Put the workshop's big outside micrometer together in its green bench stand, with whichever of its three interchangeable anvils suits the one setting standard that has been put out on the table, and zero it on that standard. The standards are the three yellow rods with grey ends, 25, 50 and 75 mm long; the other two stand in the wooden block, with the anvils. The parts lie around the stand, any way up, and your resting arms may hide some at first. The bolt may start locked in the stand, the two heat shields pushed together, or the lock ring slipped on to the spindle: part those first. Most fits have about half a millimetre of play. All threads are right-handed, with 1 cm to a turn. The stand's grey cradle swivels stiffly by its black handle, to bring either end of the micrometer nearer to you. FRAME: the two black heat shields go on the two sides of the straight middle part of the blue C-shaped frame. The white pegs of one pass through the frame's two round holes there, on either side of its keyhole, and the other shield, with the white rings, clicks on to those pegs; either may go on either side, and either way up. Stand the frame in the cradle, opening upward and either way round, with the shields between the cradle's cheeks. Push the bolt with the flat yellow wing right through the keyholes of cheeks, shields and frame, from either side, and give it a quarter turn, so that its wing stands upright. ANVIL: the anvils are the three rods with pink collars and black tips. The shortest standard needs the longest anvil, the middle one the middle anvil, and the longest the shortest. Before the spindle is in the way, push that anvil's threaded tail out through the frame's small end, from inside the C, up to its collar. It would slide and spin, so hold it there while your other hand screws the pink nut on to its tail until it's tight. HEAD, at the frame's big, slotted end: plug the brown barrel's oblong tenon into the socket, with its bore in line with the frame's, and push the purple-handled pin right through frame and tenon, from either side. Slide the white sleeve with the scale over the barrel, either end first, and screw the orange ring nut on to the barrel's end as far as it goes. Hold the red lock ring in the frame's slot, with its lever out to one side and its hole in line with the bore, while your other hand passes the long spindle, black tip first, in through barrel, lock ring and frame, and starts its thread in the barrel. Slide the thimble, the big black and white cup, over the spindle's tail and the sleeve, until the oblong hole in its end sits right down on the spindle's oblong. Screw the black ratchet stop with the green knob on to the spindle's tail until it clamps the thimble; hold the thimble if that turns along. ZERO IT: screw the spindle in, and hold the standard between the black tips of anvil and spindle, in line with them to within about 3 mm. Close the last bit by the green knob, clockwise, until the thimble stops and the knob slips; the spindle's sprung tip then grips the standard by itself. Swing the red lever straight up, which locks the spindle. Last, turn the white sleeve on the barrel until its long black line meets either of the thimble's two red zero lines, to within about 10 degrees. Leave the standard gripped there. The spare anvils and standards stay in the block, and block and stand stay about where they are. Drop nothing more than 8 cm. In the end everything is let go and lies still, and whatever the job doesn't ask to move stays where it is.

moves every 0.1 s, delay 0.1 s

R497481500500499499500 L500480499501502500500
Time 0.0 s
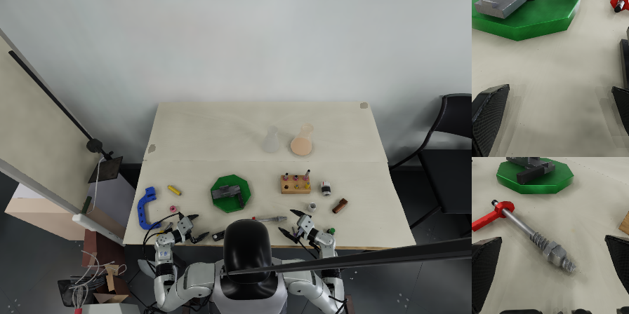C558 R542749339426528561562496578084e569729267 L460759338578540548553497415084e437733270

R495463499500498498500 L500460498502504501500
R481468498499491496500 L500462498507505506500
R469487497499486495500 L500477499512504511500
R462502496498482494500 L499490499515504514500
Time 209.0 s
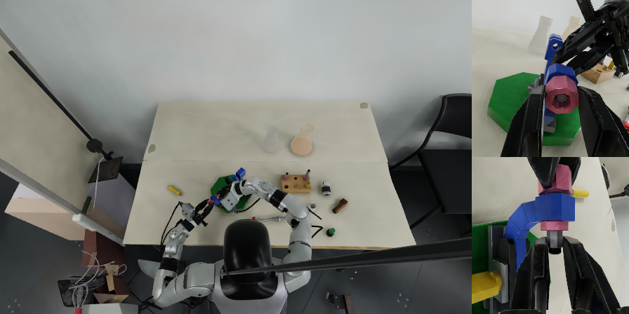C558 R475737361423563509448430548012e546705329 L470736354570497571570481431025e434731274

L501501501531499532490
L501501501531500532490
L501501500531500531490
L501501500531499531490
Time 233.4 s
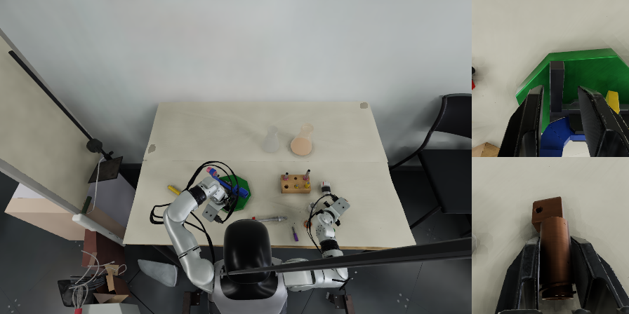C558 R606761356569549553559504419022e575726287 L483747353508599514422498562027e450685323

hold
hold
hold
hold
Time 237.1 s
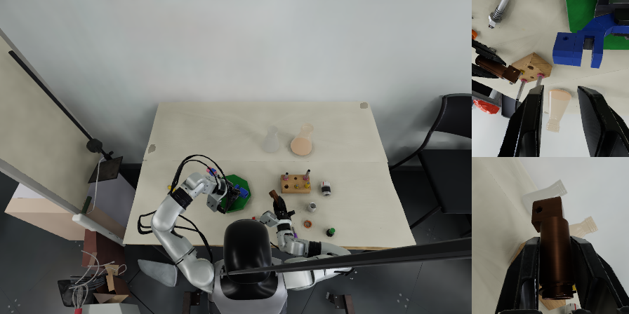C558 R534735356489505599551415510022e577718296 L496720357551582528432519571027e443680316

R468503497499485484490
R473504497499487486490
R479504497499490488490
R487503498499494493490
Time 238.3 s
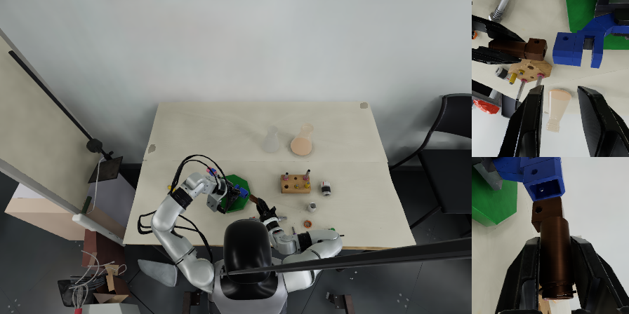C558 R515736355463513592518404521022e571716309 L496720357551582528432519571027e443680316

R498503499
hold
hold
hold
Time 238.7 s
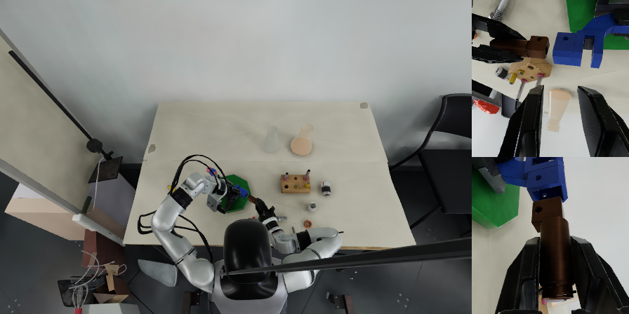C558 R514737355461514591516404522022e571715311 L496720357551582528432519571027e443680316

hold
R499500502
R498500504501498501490
R498500503
R499500502
R497499502
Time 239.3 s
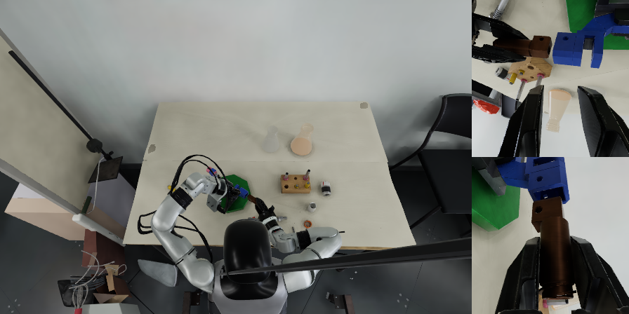C558 R514737355460514591516404522022e571714311 L496720357551582528432519571027e443680316

R496498504
R495498505
R496498506
R496498506
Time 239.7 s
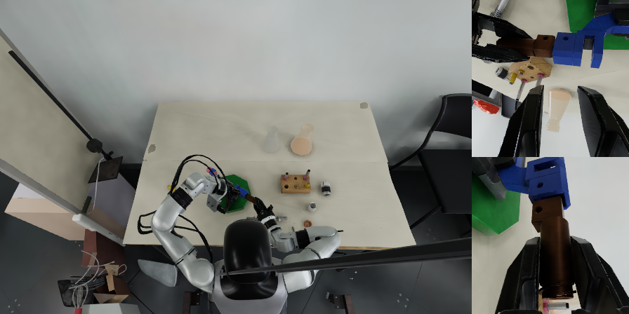C558 R512737356459513590516404522022e570715312 L496720357551582528432519571027e443680316

R496499506
R497499504
R499500502
hold
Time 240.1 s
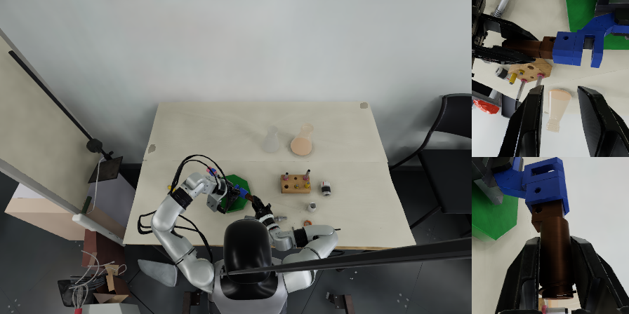C558 R511737358459513590516404521022e568715313 L496720357551582528432519571027e443680316

hold
R497500503
R494499505
R494499506499501499490
R494499506
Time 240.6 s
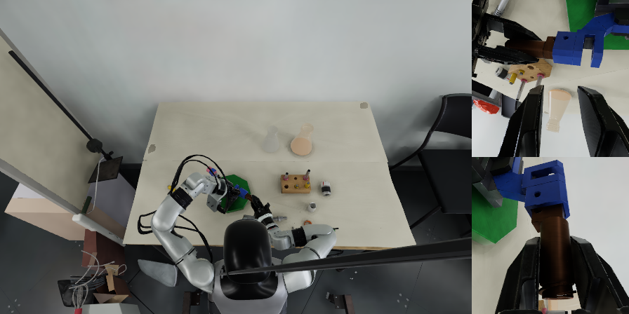C558 R510737358459513590516404521022e567716314 L496720357551582528432519571027e443680316

R494499506
R494499506
R495499504
R497499503
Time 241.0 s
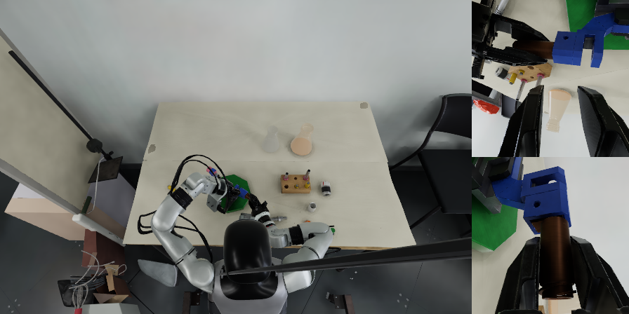C558 R508737360460514591515404522022e565717315 L496720357551582528432519571027e443680316

R498499501
R498500501
R498499501
R498499501
R498500500
R498499500
R498499501
R498500500
R498499500
R498499501
R498499501
R498500500
R499500500
R500500500
R500500500500500500514
R500500500500500500514
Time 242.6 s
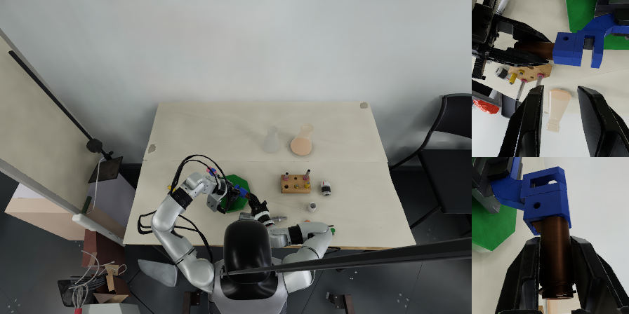C558 R508737360461514591515404521023e564717316 L496720357551582528432519571027e443680316

R500499500500500500511
hold
hold
hold
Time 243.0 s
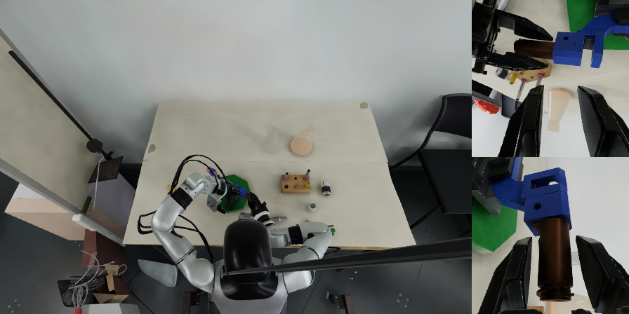C558 R507737360460514591515404522035e565717315 L496720357551582528432519571027e443680316

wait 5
R506498487
R512496473
R511496473
R507497481499498502500
R507497488499497504500
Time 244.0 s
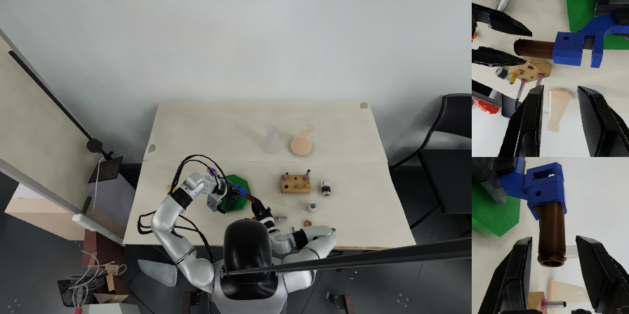C558 R511735354461515591515404522035e568716312 L496720357551582528432519571027e443680316

R509499488497495505500
R508500487496492507500
R512502482494487507500
R514504476492482508500
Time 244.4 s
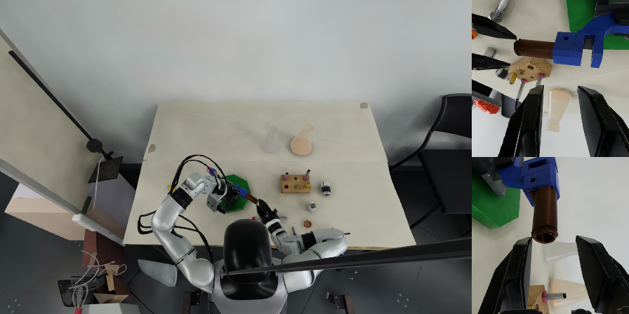C558 R517734351456515588518405526035e575709307 L496720357551582528432519571027e443680316

R513507473492478506500
R508510472493476505500
R507513473494476500500
R509514474495477497500
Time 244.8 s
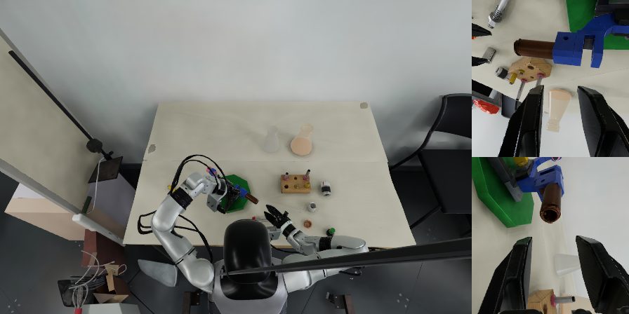C558 R523735344436518575515407535035e582694296 L496720357551582528432519571027e443680316

R510515476495478493500
R511514479496479491500
R511514481497480489500
R512514482497481488500
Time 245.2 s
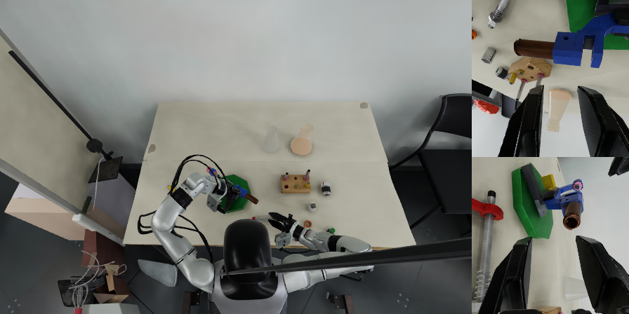C558 R526738337420525555497408539035e582690293 L496720357551582528432519571027e443680316

R513514484498483486500
R513514485499484485500
R513513486499485484500
R514513487499485483500
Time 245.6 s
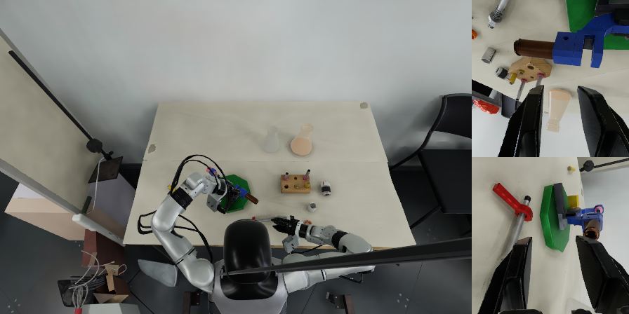C558 R529742332415538536474410535035e582688293 L496720357551582528432519571027e443680316

R514512488499486483500
R514512489499487482500
R515511490499488482500
R515511491499489482500
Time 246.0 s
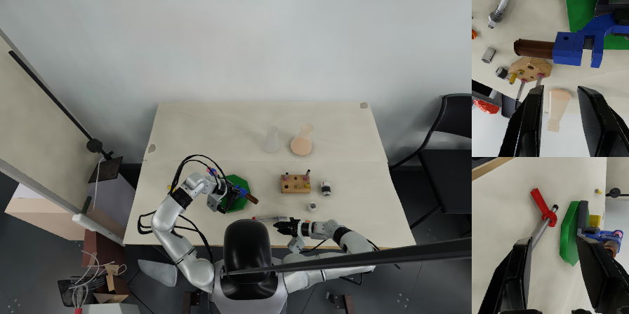C558 R532745328419555521450417526035e582686292 L496720357551582528432519571027e443680316

R515510492499490481500
R516509492499490481500
R515508492499490481500
R515508492499490481500
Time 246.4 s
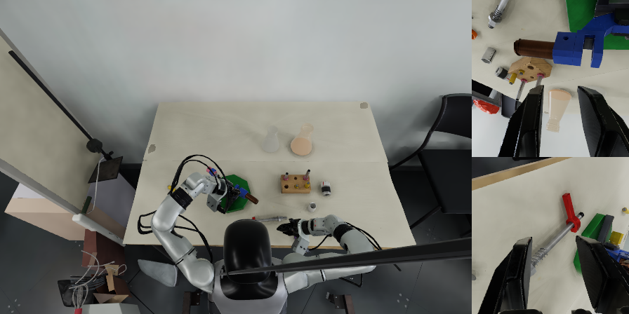C558 R537748326432572511430431515035e581685292 L496720357551582528432519571027e443680316

R515507493500490480500
R516507493500491480500
R516506494499491480500
R517506494499492481500
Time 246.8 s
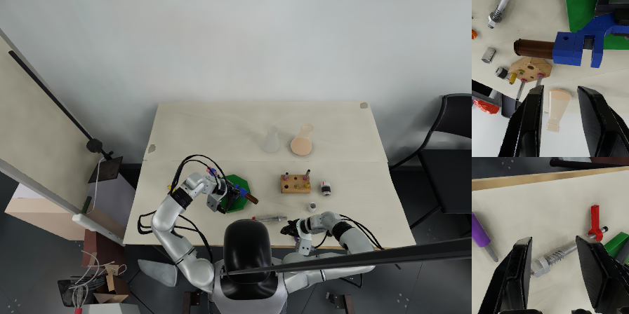C558 R542750325450587505413450503035e581684292 L496720357551582528432519571027e443680316

R516504495499492481500
R515504495499492481500
R514503495499493482500
R513502495498494485500
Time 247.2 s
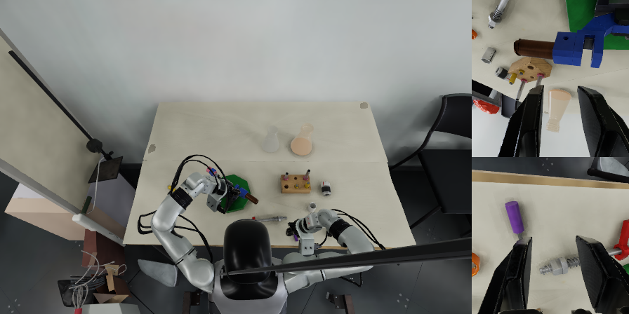C558 R548751324473596503404473491035e581684293 L496720357551582528432519571027e443680316

R510502496498496488500
R509502497498497490500
R508501497498497490500
R509501497498497490500
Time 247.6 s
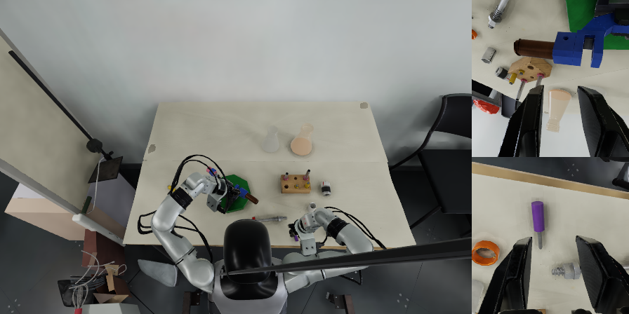C558 R551751324489599503402490485035e581685295 L496720357551582528432519571027e443680316

R508501497498497491500
R505502496498499495500
R502502496
R500502496
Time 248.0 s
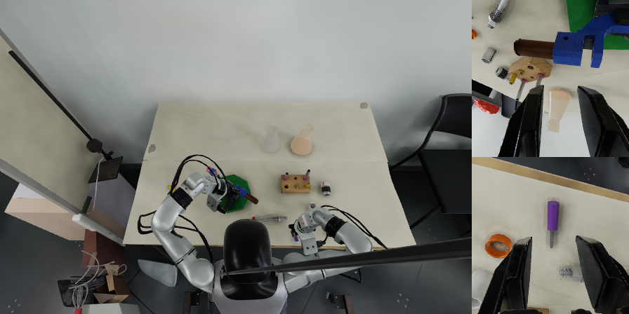C558 R554751324499600504402499480035e580685296 L496720357551582528432519571027e443680316

R501502497
R500502497
R500502497
R500502497
R501501498
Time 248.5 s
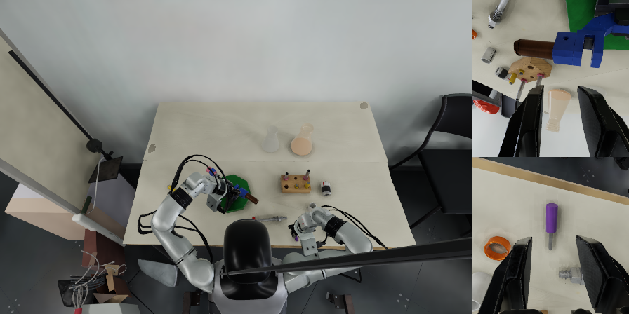C558 R554751323498600502402499480035e580685296 L496720357551582528432519571027e443680316

hold
hold
hold
R500510500
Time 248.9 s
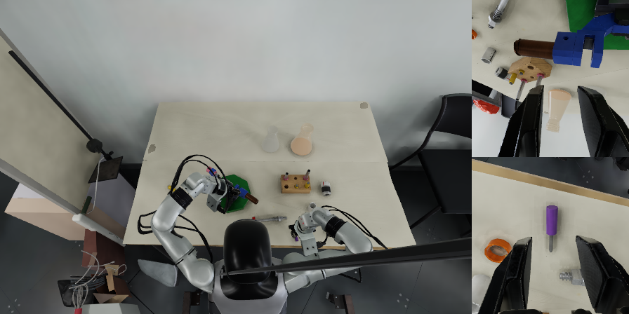C558 R554751323498600502402499481035e580685296 L496720357551582528432519571027e443680316

R500517501
R501516504502501499500
R502513505
R501512504
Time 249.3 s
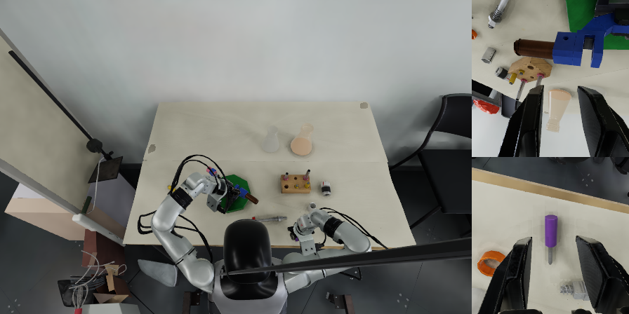C558 R554756322498600500402498482035e580687298 L496720357551582528432519571027e443680316

R500511503
R501509503
R501509503
R501506503
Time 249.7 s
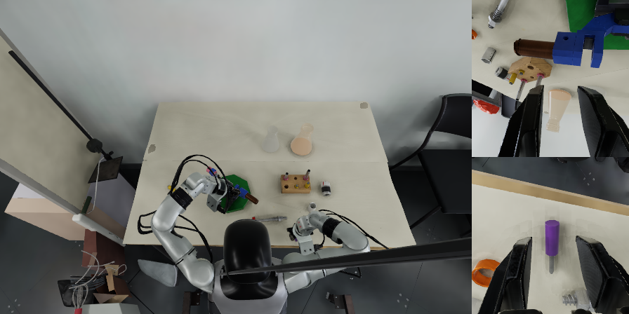C558 R553760323498600500402498483035e580689299 L496720357551582528432519571027e443680316

R501506503
R501506502
R501505502
R501503502
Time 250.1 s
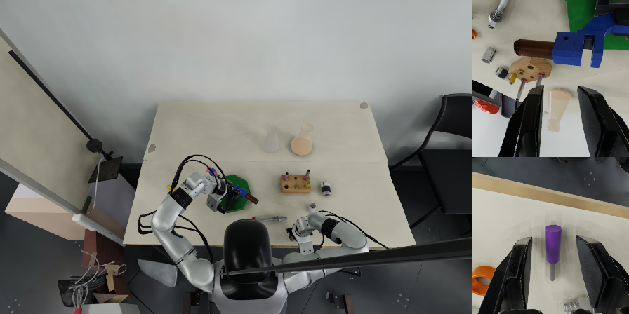C558 R554762323498600500402499483035e580690300 L496720357551582528432519571027e443680316

R500502502
R500501502
R500501502501500500465
R500501502501500500465
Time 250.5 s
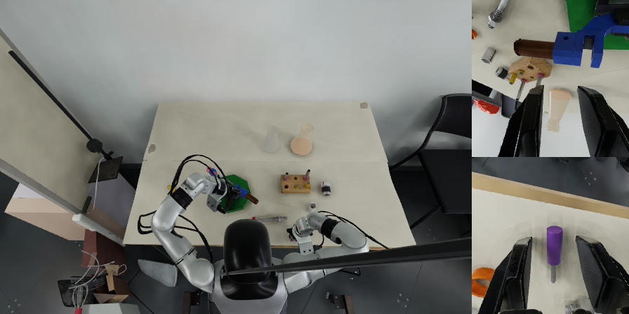C558 R554762323499600501401499483028e580690300 L496720357551582528432519571027e443680316

R497501501500499502480
R496501500500499502489
R496501500500499502489
R496501500500499502489
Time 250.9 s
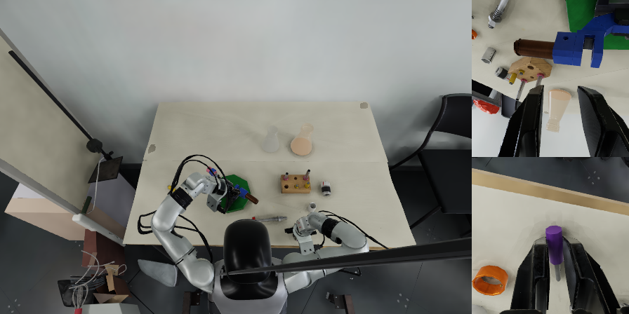C558 R555762323500600501401500483012e580690300 L496720357551582528432519571027e443680316

R496501500
R496501500
R496501500
R496501500
R496501500
R496501500
R496501500
R496501500
R496501500
R496501500
R496501500
R496501500
R496501500
R496501500 L499488509502497494500
R496501500 L499475518503495488500
R496501500 L499475518504495488500
R492486500501499503490 L498478516504493487500
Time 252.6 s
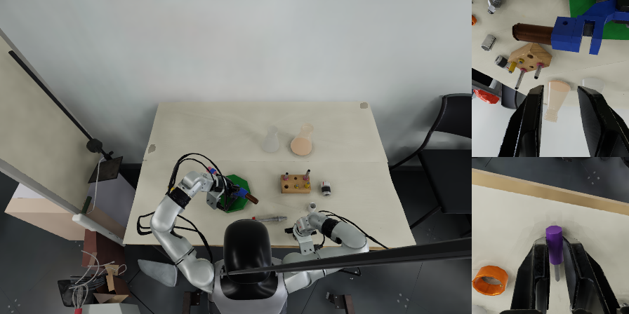C558 R555762323500600501401500483012e580690300 L496716360556577531431523569027e442680316

R489471500502500504490 L499478515503492485500
R491471500502500503490 L500482511502493487500
R480479502504501507490 L501484509501493488500
R468483506506503511490 L500485508501491487500
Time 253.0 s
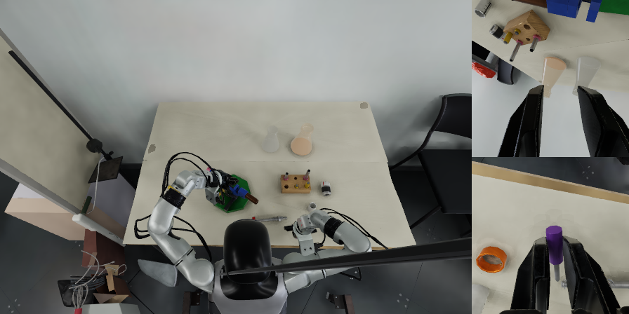C558 R552755324496600503401497484011e580687297 L494710365563567539428530563027e440680314

R465483509508505512490 L501486508500492487500
R464483511508506512490 L502487506500491487500
R463484512508507513490 L502487506499490487500
R465485512507506512490 L501488505498491487500
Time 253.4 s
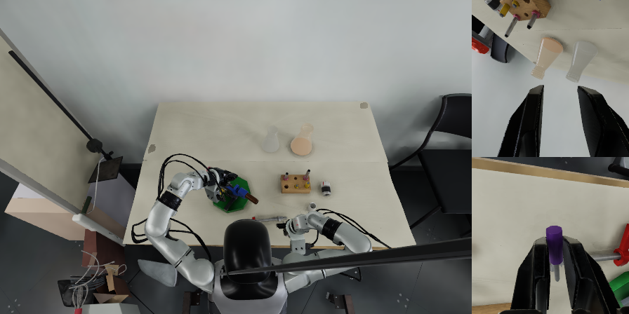C558 R541750326483598510402484490011e580686297 L493706369566558547426540554027e437682313

R464484512507507513490 L502488505497491488500
R462483513507508514490 L501489505497489488500
R466484511506507513490 L501490503497490489500
R467483512506508513490 L501491503496490488500
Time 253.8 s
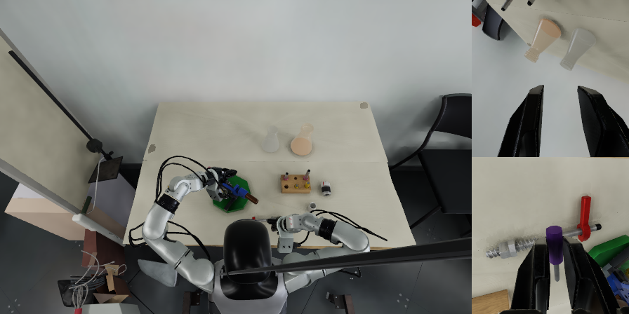C558 R528745329469593518405469497011e579687300 L493704371566551554425551543027e435684311

R465482513506510514490 L500491503495489488500
R470484512505509512490 L500493502495490490500
R470484513504510513490 L500493502494489490500
R467482515504511514490 L500494502492487489500
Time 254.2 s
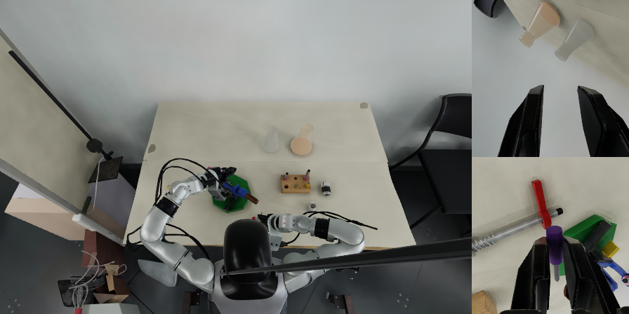C558 R517741332458587526411455506011e578689305 L492702372564547561427561531027e434685310

R474485512504509511490 L500495501494490491500
R475485514503511512490 L500496500492490491500
R472485516503513514490 L499497500490488490500
R467486518502516516490 L498498500488485489500
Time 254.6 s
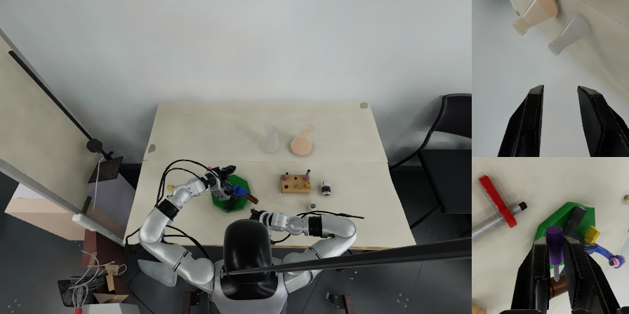C558 R507737336449580532420442516011e574693312 L492702373560546565430570515027e433685309

R471488521501518516490 L498499500487484489500
R475493523500520514490 L498501499486485490500
R479497526499521513490e474526519 L498503498485485491500
R483507531498522512490e475529514 L498504497484486491500
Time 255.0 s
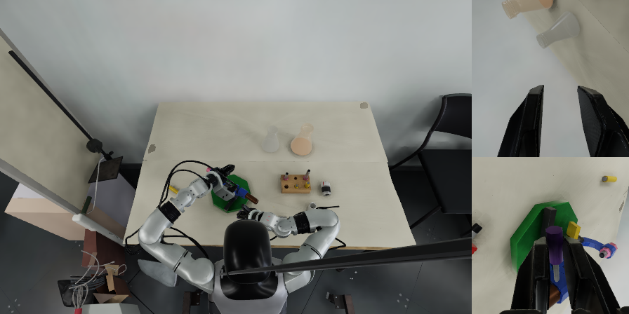C558 R495736340443572539435431534011e565700320 L491702373553550569439578490027e433685309

R487514535498523511490 L499505496483486491500
R492506527501515507490 L499505496483487492500
R499498516503507503490 L500505495483488493500
R500492508505502501490 L500505495483489493500
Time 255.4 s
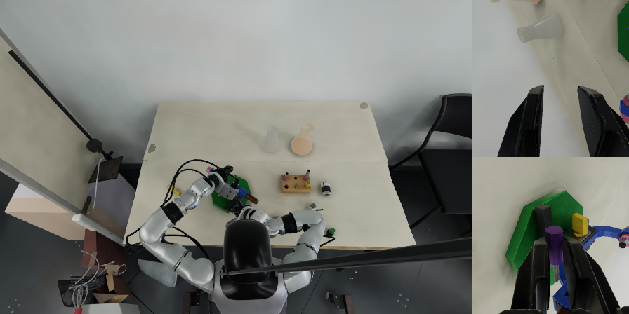C558 R491742347446571546451429551011e558709323 L490706372546559566450579464027e433685310

R498491505505500502490 L500506494482489494500
R498491504504500502490 L499507493482489494500
R497490505505500502490 L498508494481489494500
R498492504504500502490 L498509494481489494500
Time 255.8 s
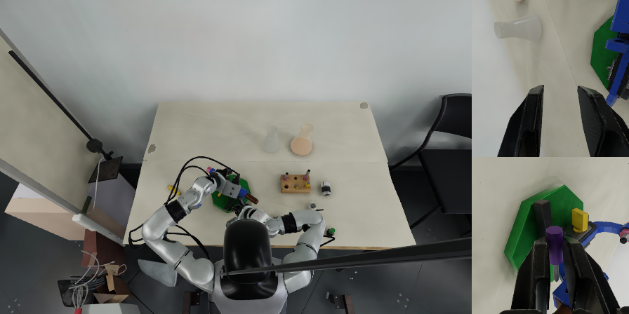C558 R491742348447570548452429551011e558709323 L489709370542570557462571441027e435685311

R498494502 L499509493481490494500
R498497500 L498509492481491495500
L498510492481491495500
L499511491480492495500
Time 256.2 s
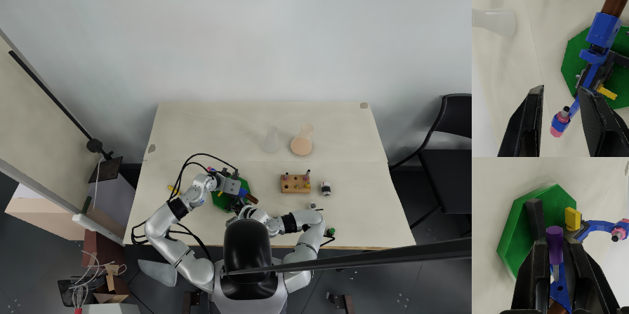C558 R491740349446568549453427549011e558709323 L488714367541580544475556421027e437685313

L499511491480492495500
L499513490480493495500
L499515489479493496500
L499517488479494496500
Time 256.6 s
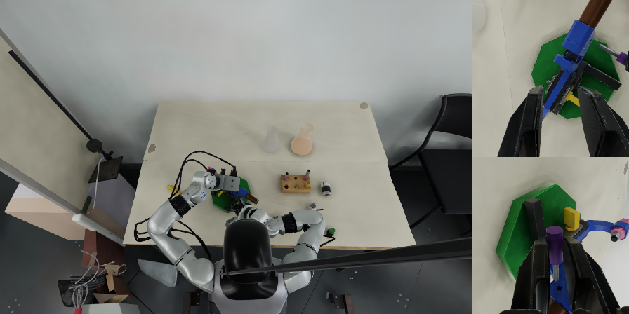C558 R491740349446568550453427549011e558709323 L488719363542587527486536408027e438686315

L499518488481495496500
L498514491486496497500
L500511492490497498500
L500509493492498499500
